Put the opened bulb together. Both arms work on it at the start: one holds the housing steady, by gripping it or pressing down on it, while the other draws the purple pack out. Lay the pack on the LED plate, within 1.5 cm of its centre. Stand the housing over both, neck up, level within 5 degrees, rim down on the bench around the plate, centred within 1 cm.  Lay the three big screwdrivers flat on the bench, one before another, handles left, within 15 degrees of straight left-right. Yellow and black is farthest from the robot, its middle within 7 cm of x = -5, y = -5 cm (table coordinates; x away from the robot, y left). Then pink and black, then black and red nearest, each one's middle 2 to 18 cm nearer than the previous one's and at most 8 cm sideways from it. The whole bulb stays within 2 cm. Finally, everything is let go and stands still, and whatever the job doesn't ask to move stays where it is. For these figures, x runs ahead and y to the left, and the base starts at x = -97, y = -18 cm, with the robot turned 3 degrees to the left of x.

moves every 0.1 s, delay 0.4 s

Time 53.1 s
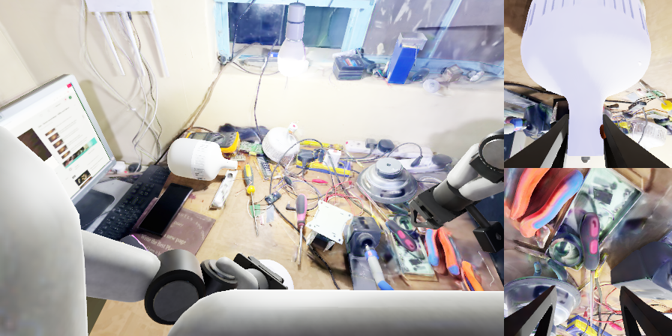C545 R600619330505599516410511457053e607506271 L510626300533583546420498560027e423528278

L494505501
L494505501
L494505501
L494505501
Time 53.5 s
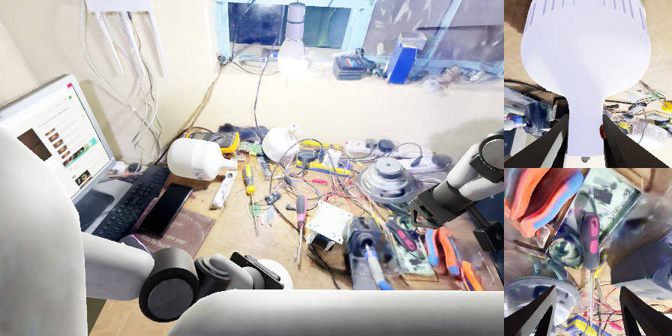C545 R600619330505599516410511457053e607506271 L509626301535583544420501560027e423527277

L494505501
L494505502
L495503501
L496501500
L496501500500499501528
L496502500500499501528
L497501501500499501524
L498501501500499501506
L497501501
L497501501
hold
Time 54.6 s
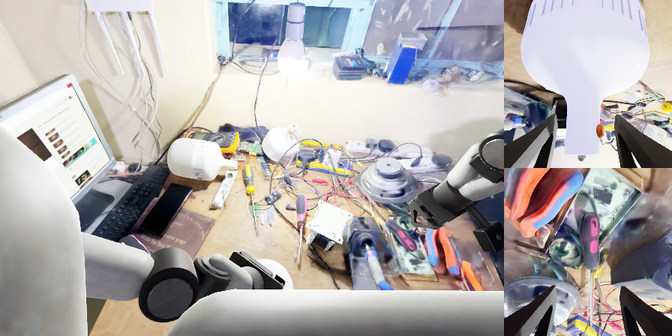C545 R600619330505599516410511457053e607506271 L509626301535583544420501560053e422527277

L496478499
L493455497499499500500
L495458514499495500500
L493478530498492501500
L495487537497491501500
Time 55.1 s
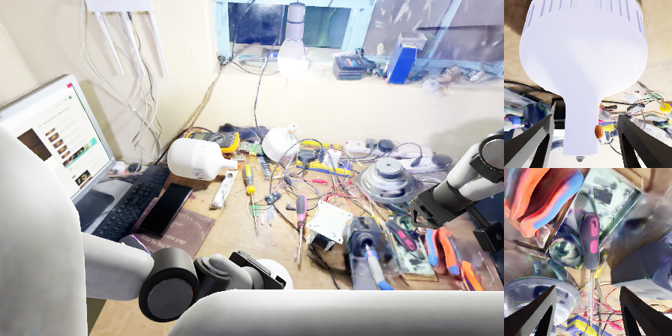C545 R600619330505599516410511457053e607506271 L507624300532584544420500559053e422525275

L495491536497491501500
L496494536497492501500e510492517
L496496535496492502500e512492519
L501494526499495501500
